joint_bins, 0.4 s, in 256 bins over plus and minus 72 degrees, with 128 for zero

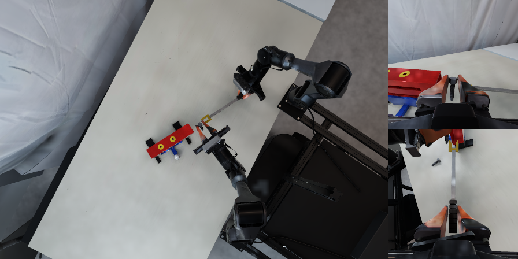R joints -8 85 -36 44 60 -91, 217 -199 99, 4 59 -81, 82 -49 -31, 16. L joints -52 110 -35 -37 -58 10, 310 -10 127, 86 -45 -23, -46 -89 0, 18. Camera 297 66 1469, 2 -4 -100, -90 -44 0

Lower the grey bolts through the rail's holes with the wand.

128 128 128 128 128 128 0 127 135 123 128 126 127 12
